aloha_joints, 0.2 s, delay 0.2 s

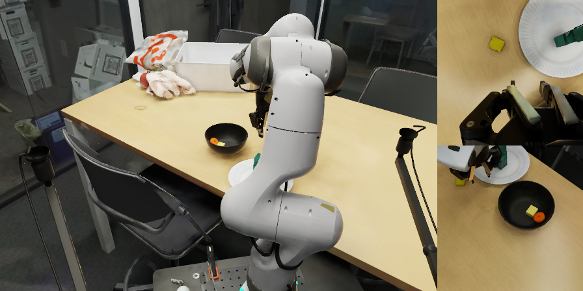R joints -24 22 15 -103 -11 114 -30, 582 -127 105, -19 -3 -98, -42 91 5, 47. Camera -515 197 842, 81 -11 -57, -13 -99 -1
[-0.417, 0.386, 0.259, -1.791, -0.193, 1.995, -0.524, 0.54]

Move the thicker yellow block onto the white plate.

[-0.418, 0.352, 0.336, -1.861, -0.139, 2.130, -0.700, 0.53]
